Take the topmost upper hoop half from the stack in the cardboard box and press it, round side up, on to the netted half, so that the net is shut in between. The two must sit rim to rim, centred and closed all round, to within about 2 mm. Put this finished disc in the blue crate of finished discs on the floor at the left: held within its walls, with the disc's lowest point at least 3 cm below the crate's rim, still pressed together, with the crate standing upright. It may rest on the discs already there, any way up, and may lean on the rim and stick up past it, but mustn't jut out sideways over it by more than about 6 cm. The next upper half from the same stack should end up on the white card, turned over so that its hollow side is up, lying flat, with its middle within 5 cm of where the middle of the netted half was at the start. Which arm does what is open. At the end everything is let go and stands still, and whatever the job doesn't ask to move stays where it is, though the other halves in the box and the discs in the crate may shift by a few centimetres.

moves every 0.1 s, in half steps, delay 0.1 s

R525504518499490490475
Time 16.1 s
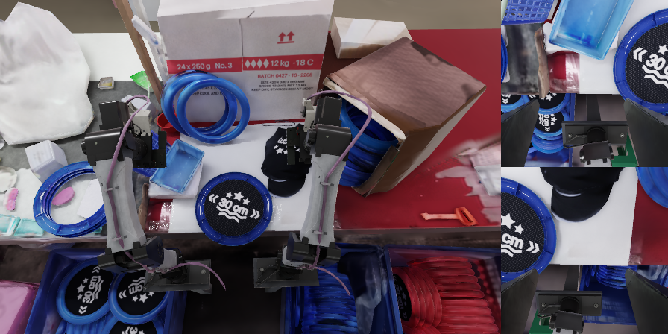C561 R544673353498587549600500504087 L428673350498588548600501503087

R547506538500482478475
R549506540500480476486
R560500545503474470500
R570492548505470466500
R564488544505472468500
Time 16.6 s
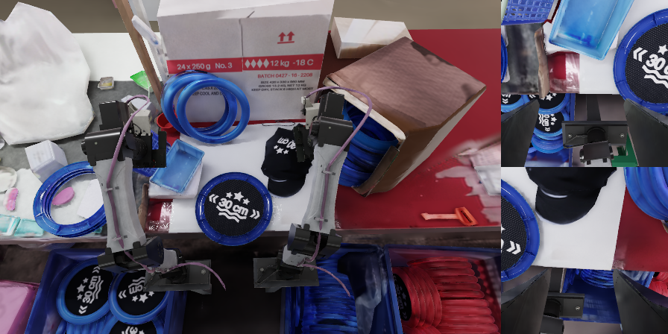C561 R551676359501588547599492513062 L428673350498588548600501503087

R568494544501470466500
R574496547501468464500
R569494540501472468500
R573496538499472468500
R579494543497470466500
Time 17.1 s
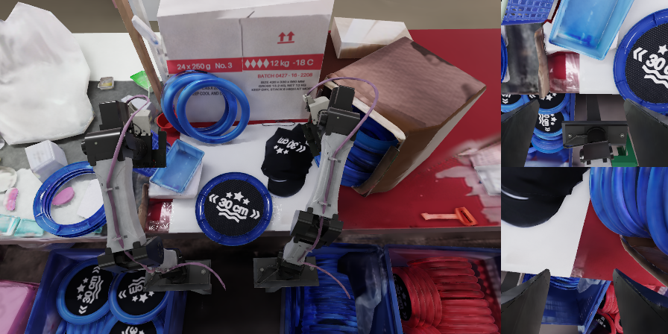C561 R563678367508588546593477529062 L428673350498588548600501503087

R571494540499472468500
R571498538497470468500
R571496536497472468500
R571494534497472468500
R552492525496480476500
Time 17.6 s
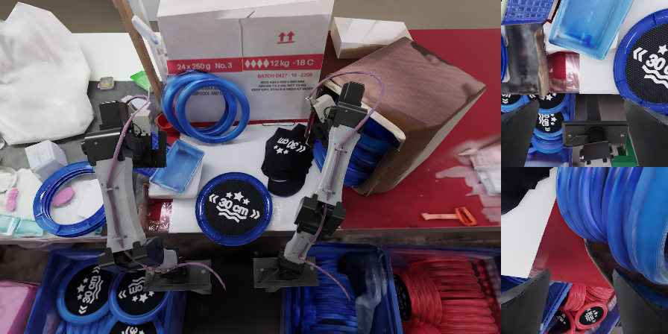C561 R577681374516588545581462545062 L428673350498588548600501503087

R544492520496482478500
R542490520498484480500
R543492518498486482500
R541492518499488484500
R535490517501488486500
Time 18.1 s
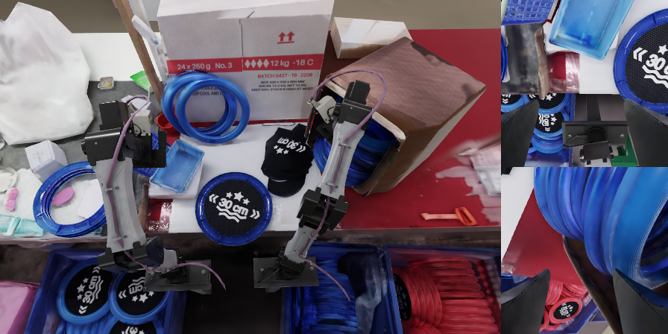C561 R582682377519588543573458553062 L428673350498588548600501503087

R531490515501490486500
R531488515501490486500
R529490515499492486500
R529492515501492488500
R525490512501494490500
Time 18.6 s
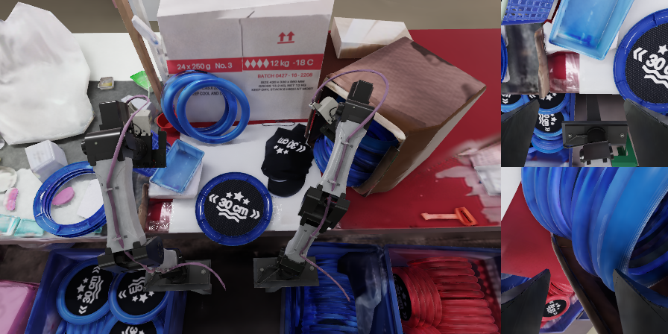C561 R586682378521588543568455558062 L428673350498588548600501503087

R519490510503496492500
R515490507503498494500
R511490507503498494500
R511490507503498494500
R511490507503498494500
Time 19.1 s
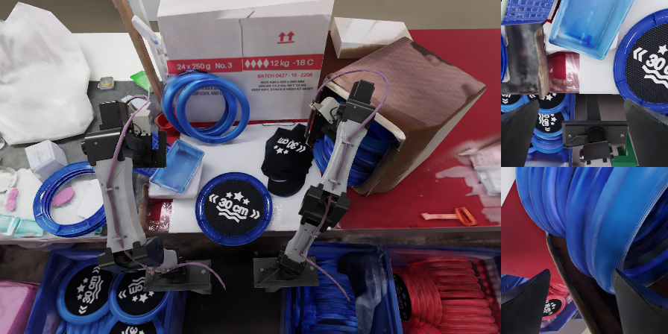C561 R587682379522587543566454559062 L428673350498588548600501503087

R512492505
R508494503
R504496502
hold
hold
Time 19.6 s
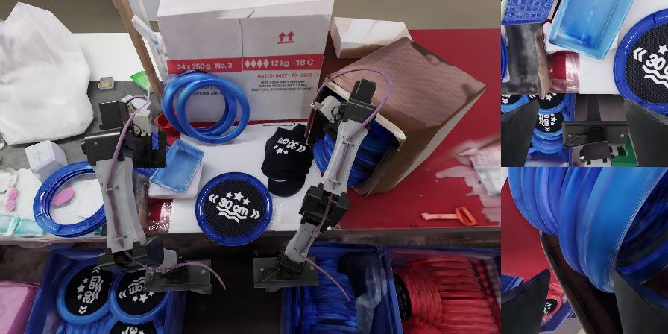C561 R589681380523586545565452559062 L428673350498588548600501503087

hold
hold
R509502507
R521502512
R517504510
R516508505498500500500
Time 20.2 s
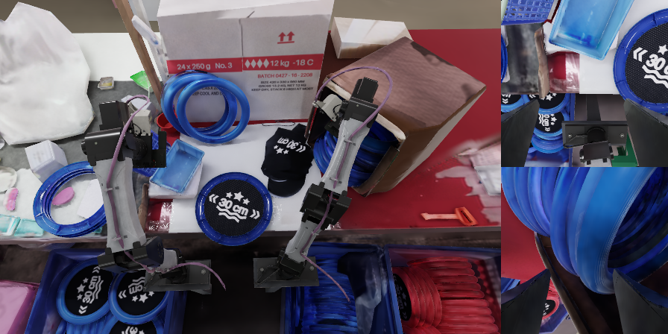C561 R591681381524586545565451558062 L428673350498588548600501503087

R512506505
R513504507
R512506505
R506510503
R504512502500500500500
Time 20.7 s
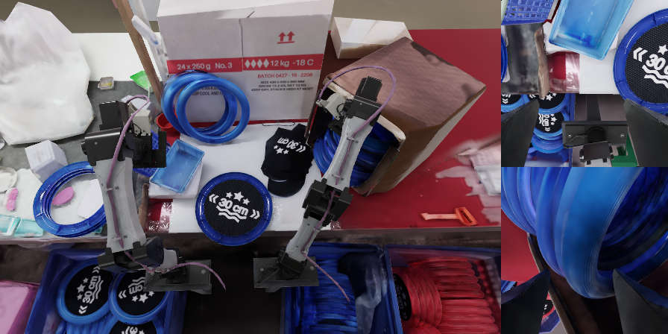C561 R594682383525586545565450558062 L428673350498588548600501503087

R504514504
R504522502
R499522494496500504500
R497518492496500504500
R497514492
